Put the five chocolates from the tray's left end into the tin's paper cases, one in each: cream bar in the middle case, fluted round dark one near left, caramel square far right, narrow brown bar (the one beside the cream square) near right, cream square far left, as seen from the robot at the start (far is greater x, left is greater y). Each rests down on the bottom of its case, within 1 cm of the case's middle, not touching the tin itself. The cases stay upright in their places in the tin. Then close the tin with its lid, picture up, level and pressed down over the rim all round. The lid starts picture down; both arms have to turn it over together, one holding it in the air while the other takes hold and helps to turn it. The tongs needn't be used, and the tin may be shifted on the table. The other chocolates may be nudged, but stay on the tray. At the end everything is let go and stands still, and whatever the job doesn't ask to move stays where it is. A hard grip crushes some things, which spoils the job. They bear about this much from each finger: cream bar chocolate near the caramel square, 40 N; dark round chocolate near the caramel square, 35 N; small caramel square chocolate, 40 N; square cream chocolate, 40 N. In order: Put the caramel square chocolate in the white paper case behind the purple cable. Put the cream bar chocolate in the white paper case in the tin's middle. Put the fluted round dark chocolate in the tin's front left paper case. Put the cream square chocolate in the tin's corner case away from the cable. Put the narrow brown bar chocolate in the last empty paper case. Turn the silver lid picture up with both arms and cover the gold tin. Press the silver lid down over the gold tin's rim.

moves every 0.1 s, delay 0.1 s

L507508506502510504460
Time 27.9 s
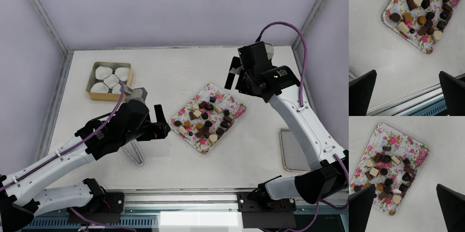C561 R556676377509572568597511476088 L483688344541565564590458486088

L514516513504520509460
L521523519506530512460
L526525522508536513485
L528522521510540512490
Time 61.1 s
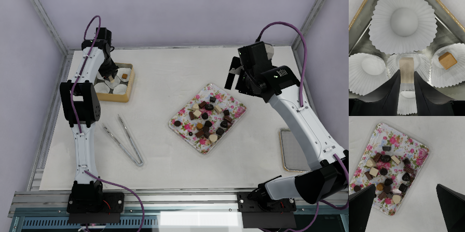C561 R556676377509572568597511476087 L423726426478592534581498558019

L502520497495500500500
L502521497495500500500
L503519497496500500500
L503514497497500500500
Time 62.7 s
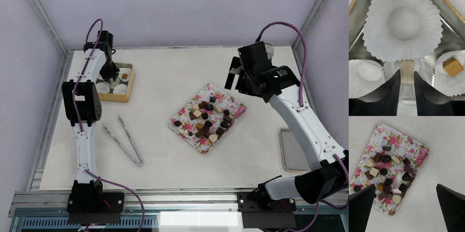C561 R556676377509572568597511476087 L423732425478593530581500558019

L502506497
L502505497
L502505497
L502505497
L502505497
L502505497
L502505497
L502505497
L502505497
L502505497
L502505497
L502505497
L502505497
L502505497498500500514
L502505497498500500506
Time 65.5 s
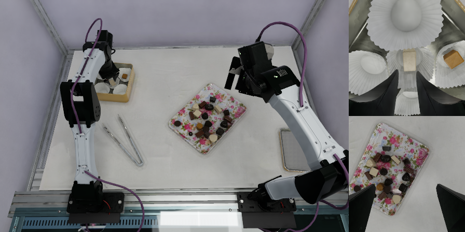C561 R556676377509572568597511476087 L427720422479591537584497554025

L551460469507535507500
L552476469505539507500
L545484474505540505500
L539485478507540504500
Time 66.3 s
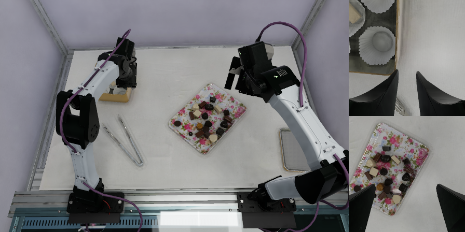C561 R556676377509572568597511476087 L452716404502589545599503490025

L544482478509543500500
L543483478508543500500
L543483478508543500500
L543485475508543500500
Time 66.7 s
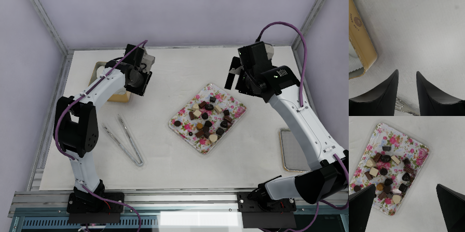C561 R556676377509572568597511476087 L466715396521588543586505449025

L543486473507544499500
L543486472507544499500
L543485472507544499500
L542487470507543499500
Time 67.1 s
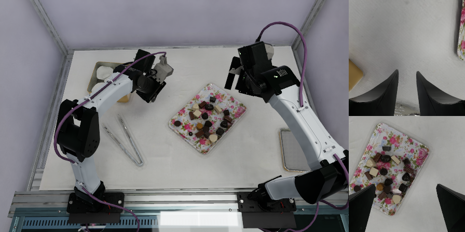C561 R556676377509572568597511476087 L479715390536587535559508420025

L541488467506543499500
L540488465504543499500
L539496463502539501500
L540503463500535503500
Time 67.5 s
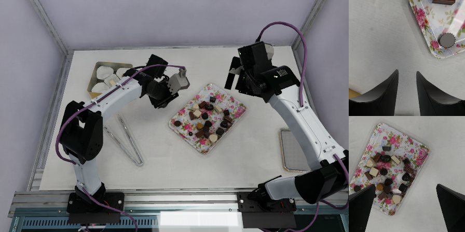C561 R556676377509572568597511476087 L490715382544586523530511405025

L539512468498527504500
L536522472495519506500
L522519481495511505500
L509511489496506503500
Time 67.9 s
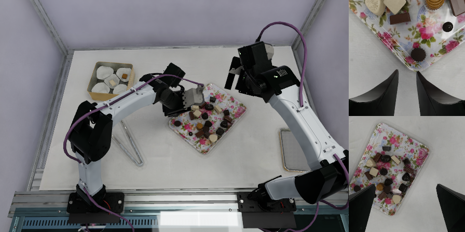C561 R556676377509572568597511476087 L502721373544589511508509401025

L501498496499503501500
L500492500
L500492501
L500492501
L500492500
L499492500
L499492500
L499493500
L499493500
L499493500
L499492500
L499493500
L500493500
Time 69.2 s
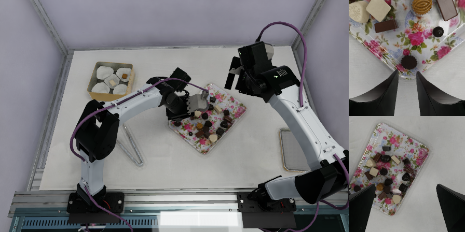C561 R556676377509572568597511476087 L502723372542590509506507400025

L500493500
L500493500
L500493500
L500493501
L500493501
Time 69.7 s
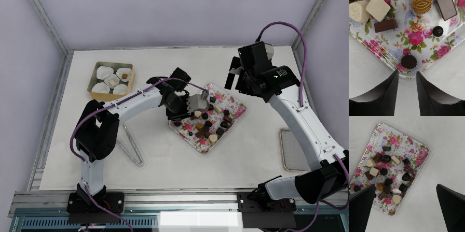C561 R556676377509572568597511476087 L502722372542590509505507400025

L500495500
L499496500
L499497499
L499497499
L499497500
L498503500499501500513
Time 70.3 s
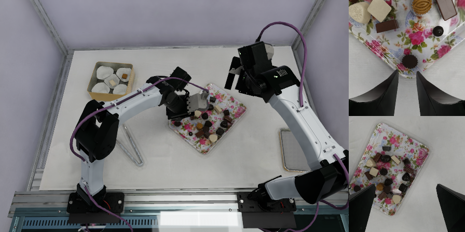C561 R556676377509572568597511476087 L503722372542590509505508400025

L496509501497501501513
L496517501496500503510
L496524501494500503500
L498525499494500503500
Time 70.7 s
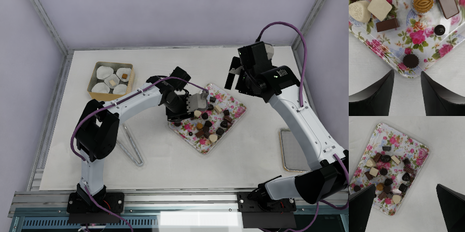C561 R556676377509572568597511476087 L502724373541591508504507400037

L498522498495500503500
L499517499496500502500
L500514499496500501500
L500511500497500501500
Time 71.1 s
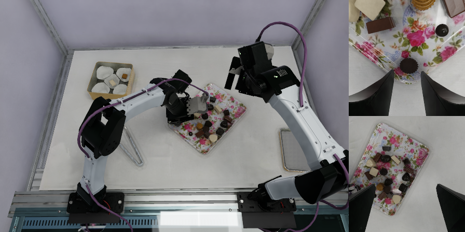C561 R556676377509572568597511476087 L501729372538592504504503400037

L500511500497500501500
L500511500497500501500
L500512500497500501500
L500514499496500501500
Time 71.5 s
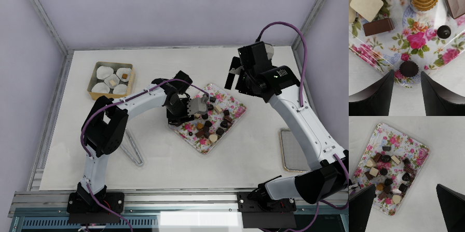C561 R556676377509572568597511476087 L501732372537593503504501400037

L499511499497500501500
L500508499
L500505499
L500504500
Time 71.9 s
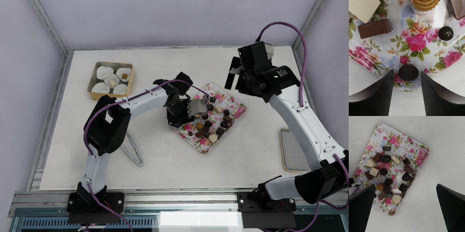C561 R556676377509572568597511476087 L501734372536593502504500400037

L500504500
L500504499
L500504499
L500504499
L500504499
L500504499
L500504499
L500503500
L500503500
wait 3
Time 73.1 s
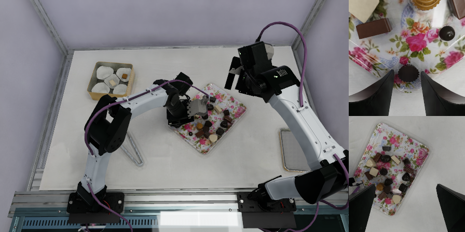C561 R556676377509572568597511476087 L501734372536593501505500400037

L501500499499501499494
L501500499499501499494
L501500500500501500489
L501500500500500500489
L501499500500500500489
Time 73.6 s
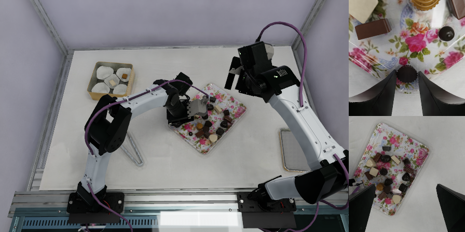C561 R556676377509572568597511476087 L501735372536593501504499400029

L501499500500500500489
L501499500500500500494
L501499500500500500494
L501490500502500498494
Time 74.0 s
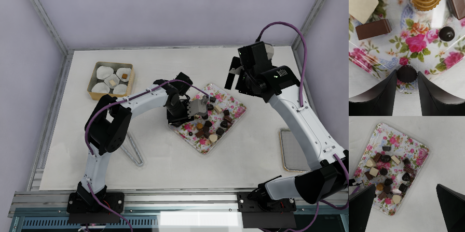C561 R556676377509572568597511476087 L501735372536593501504499400029

L501481500503500497504
L494461503506497493500
L488442506508494490500
L467433516505483488500
L448435522499474487500
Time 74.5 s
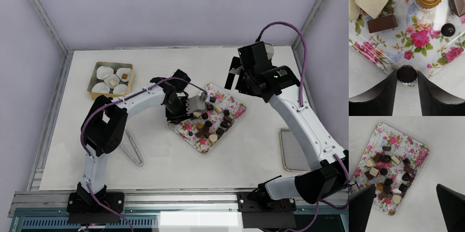C561 R556676377509572568597511476087 L499724376542590508508505400029

L432457525495467491500
L425476524492463494500
L427487521493463497500
L429489520495463498500
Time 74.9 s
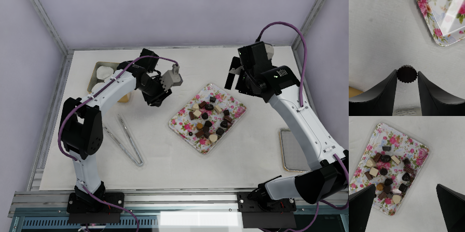C561 R556676377509572568597511476087 L476714388544587521543500410029

L429488521497462499500
L426487524499461501500
L424486527500460503500
L424484530501459503500
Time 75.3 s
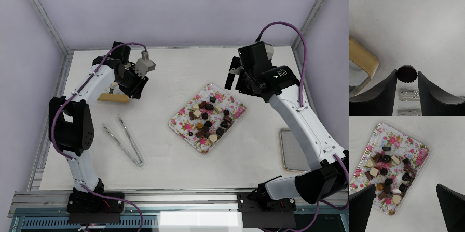C561 R556676377509572568597511476087 L453714396535588532573496432029

L424483535501459504500
L423488536500458504500
L428504531497463503500
L433515524494468502500
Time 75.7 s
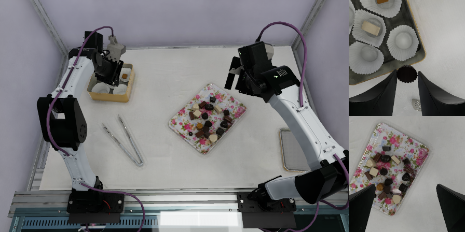C561 R556676377509572568597511476087 L430708409519587545593498464029

L445524517493478501500
L455528515493485500500
L473520508495491501500
L487510503497495501500
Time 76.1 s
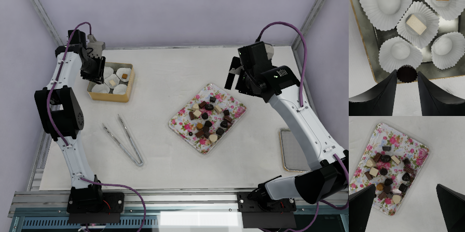C561 R556676377509572568597511476087 L414718414512591540598495482029

L497499499500497501500
L499493500501498502500
L499493501502498502500
L499493501502498502500
L499493501502498502500
L499493501502498502500
L499493501502498502500
L499493501501498502500
L499493501
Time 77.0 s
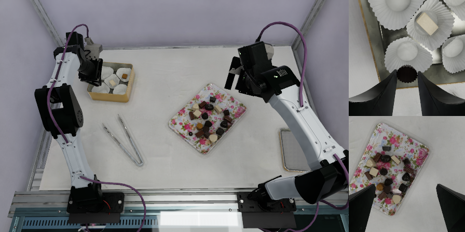C561 R556676377509572568597511476087 L413719414511591540598495483029

L500493501
L500493501
L501493501
L501493501
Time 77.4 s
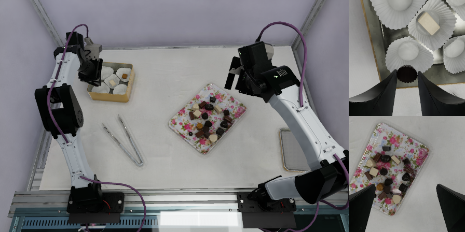C561 R556676377509572568597511476087 L413719414510591539599496484029

L500493501
L500493501
L500493501
L500493501
L500493501
L500493501
L500494500
L500495499
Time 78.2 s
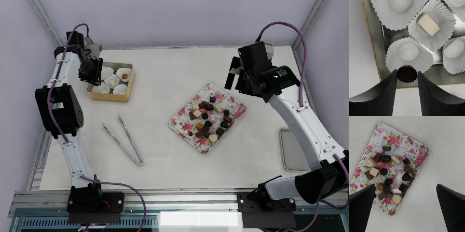C561 R556676377509572568597511476087 L413719414510591540599496484029

L500496499
L500496499
L502501500
L503507501498500499500
L503515501496500499500
L503524501494500499500
L502533499493500499500
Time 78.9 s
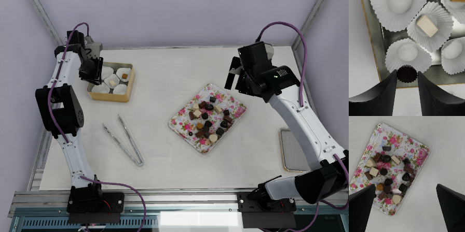C561 R556676377509572568597511476087 L414717416510591541599497484029

L501541496490500498500
L501539495491500499500
L500535495492500499500
L500530496493500499500
